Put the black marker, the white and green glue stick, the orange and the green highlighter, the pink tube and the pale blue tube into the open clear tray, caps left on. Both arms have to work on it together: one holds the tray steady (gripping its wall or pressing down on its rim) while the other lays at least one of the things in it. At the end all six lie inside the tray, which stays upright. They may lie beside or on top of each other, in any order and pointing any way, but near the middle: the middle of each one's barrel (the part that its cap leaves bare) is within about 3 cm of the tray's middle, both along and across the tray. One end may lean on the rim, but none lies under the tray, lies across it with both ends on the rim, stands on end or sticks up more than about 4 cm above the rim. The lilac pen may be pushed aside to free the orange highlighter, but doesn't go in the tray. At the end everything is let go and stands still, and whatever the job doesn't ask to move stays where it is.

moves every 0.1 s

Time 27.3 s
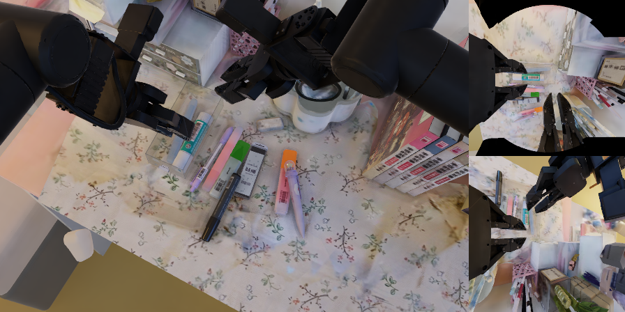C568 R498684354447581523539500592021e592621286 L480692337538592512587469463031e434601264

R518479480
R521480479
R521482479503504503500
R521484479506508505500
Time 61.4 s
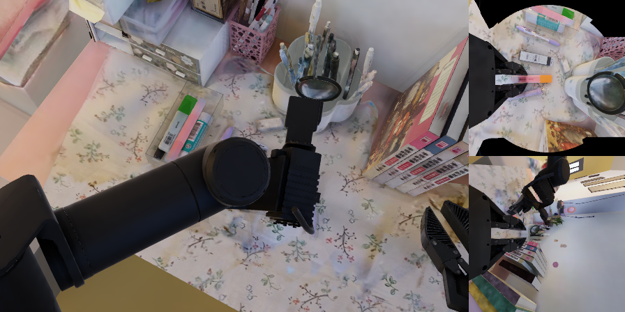C568 R565656293469524592595498533021e639599185 L522708314505597525598500481022e449622261

L499482502
L493467507
L486459511501501500500
L477470519502503500500
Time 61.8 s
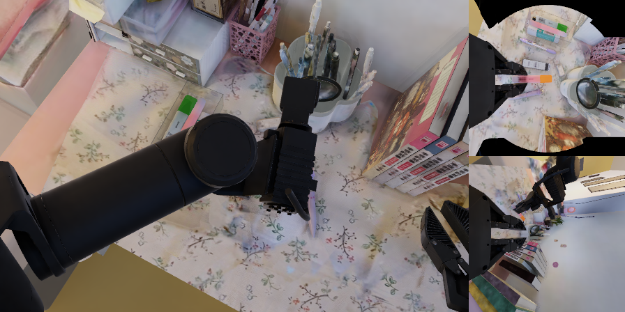C568 R565656293469524592595498533021e639599185 L519697316505597525598500479022e445617262

L471486521501505500500
L466494522500504500500
L476496517
L476497516501502500500
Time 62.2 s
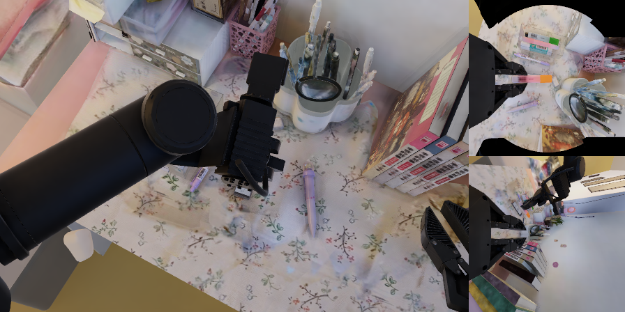C568 R565656293469524592595498533021e639599185 L509694322507597524596499473022e440612263

L473499517500505500500
L463499523501504501500
L476498516
L476499514500502501500
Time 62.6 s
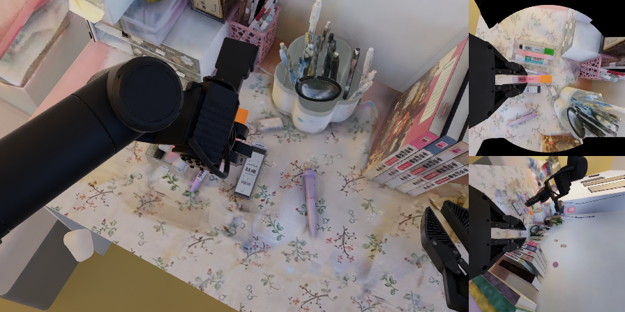C568 R565656293469524592595498533021e639599185 L498694328509597524595499468022e437607264

L473500516500504500500
L464498522501503501500
L475498515
L479498513500502501500
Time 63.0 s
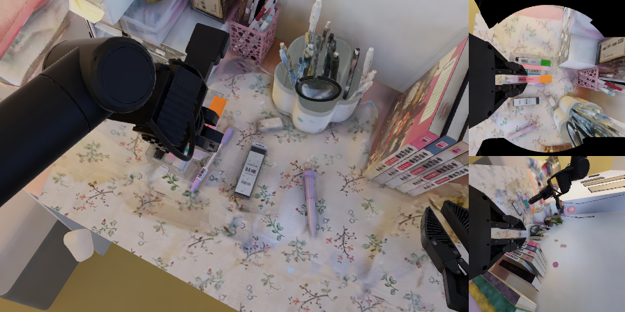C568 R565656293469524592595498533021e639599185 L488694334510597524593500463022e435604264

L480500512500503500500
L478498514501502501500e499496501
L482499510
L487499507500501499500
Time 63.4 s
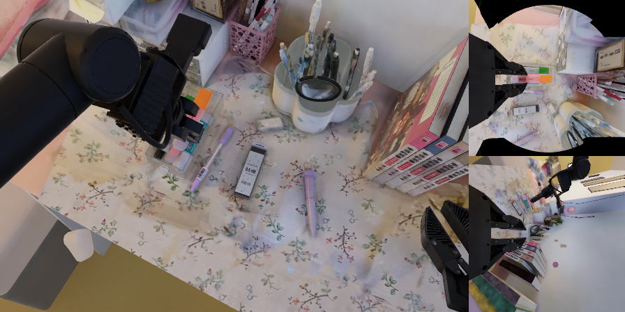C568 R565656293469524592595498533021e639599185 L481694338511596524592500460021e435602265

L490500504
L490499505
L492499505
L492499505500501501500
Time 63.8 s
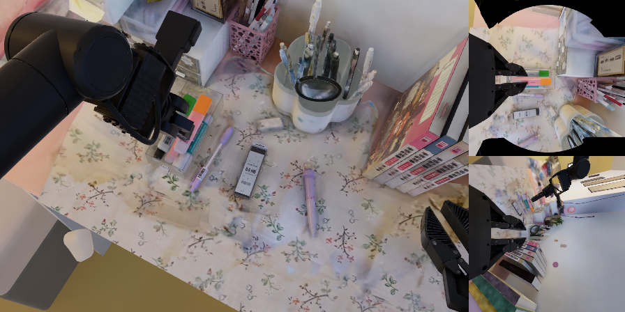C568 R565656293469524592595498533021e639599185 L478694339511596524591500459017e435601265

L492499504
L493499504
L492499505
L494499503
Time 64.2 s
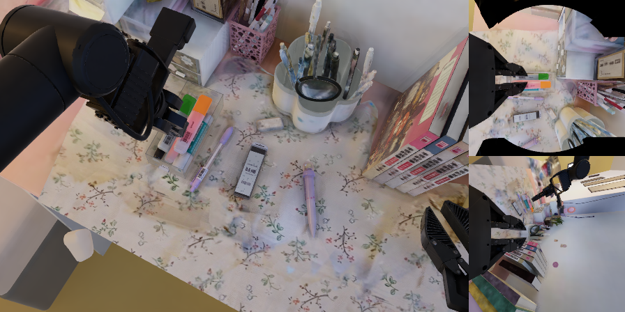C568 R565656293469524592595498533021e639599185 L476694341511596524591500458017e435600265

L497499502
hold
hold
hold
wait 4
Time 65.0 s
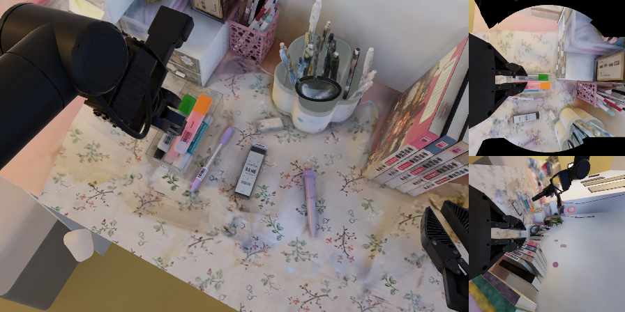C568 R565656293469524592595498533021e639599185 L475694341511597524591500459017e434599265

L499491497500501500514
L498483495
L491475484505500497500
L485472470508500496496
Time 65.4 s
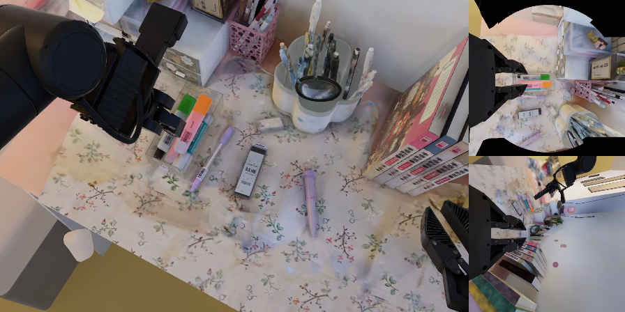C568 R565656293469524592595498533021e639599185 L473686336512595528591501458029e426598260

L480475460508500496500
L485475460508501495500
L488481469506500496506
L492487478504500497508e478503470
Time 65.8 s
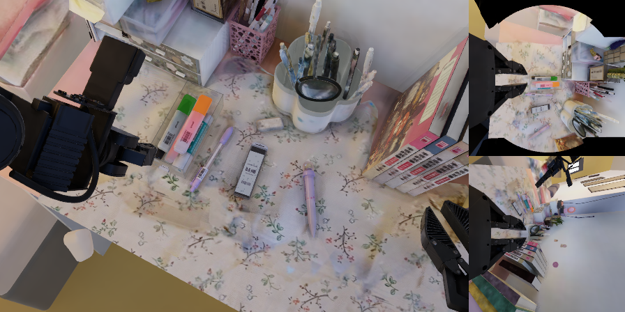C568 R565656293469524592595498533021e639599185 L466677323517591537591500458027e408598243

L498494488502501498506e490505485
L499499496
L501500498
hold
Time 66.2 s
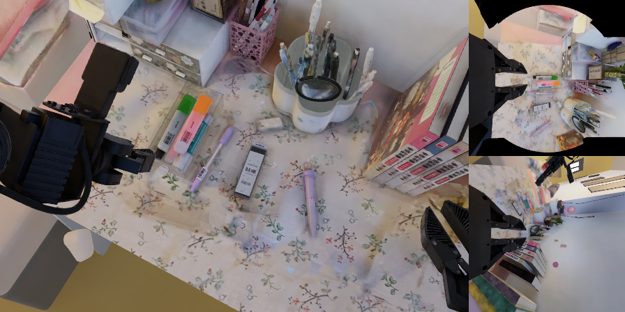C568 R565656293469524592595498533021e639599185 L466676321518591539591500458031e406599239

hold
hold
hold
hold
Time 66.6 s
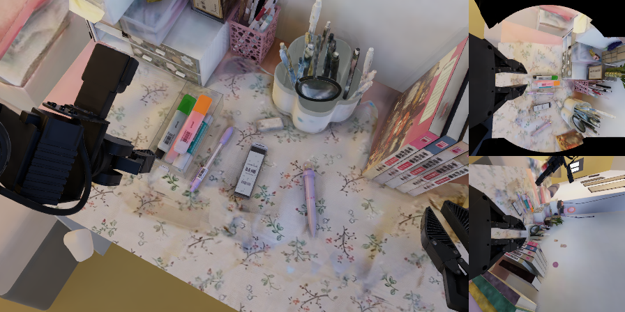C568 R565656293469524592595498533021e639599185 L466676321518591538591500458031e406599239

hold
hold
hold
hold
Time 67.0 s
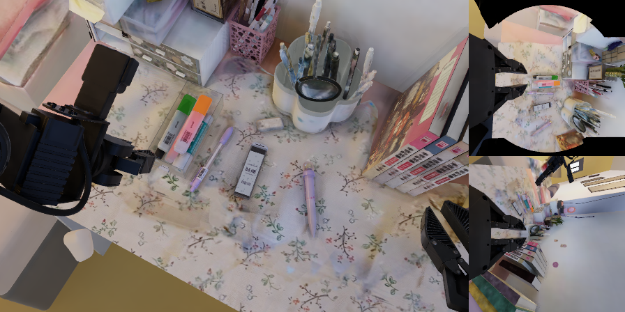C568 R565656293469524592595498533021e639599185 L466676321518591538591500458031e406599239

hold
hold
hold
hold
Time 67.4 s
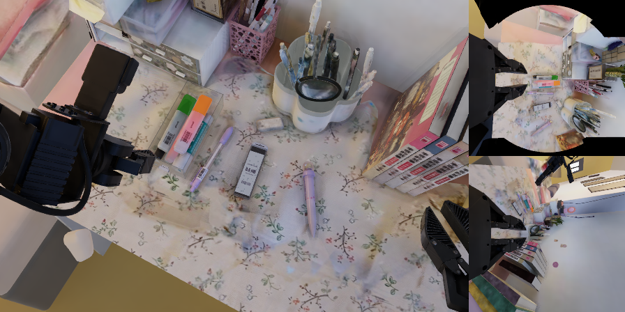C568 R565656293469524592595498533021e639599185 L466676321518591538591500458031e406599239

done
